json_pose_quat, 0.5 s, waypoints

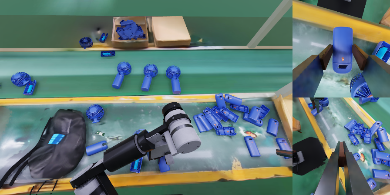R 371 -296 195, 32 56 -77, 87 -50 0, 0. L 375 77 48, -32 -1 -95, -24 97 7, 39. Camera 322 163 659, 50 -3 -87, -3 -100 2
{"right": {"position": [0.371, -0.296, 0.195], "rotation": [0.170, -0.814, -0.471, -0.295], "gripper": 0.000}, "left": {"position": [0.375, 0.077, 0.048], "rotation": [0.163, 0.124, -0.979, -0.016], "gripper": 0.039}}

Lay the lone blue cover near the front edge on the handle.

{"right": {"position": [0.371, -0.295, 0.195], "rotation": [0.171, -0.813, -0.471, -0.295]}, "left": {"position": [0.358, 0.131, 0.062], "rotation": [0.216, -0.111, -0.970, -0.022], "gripper": 0.028}}
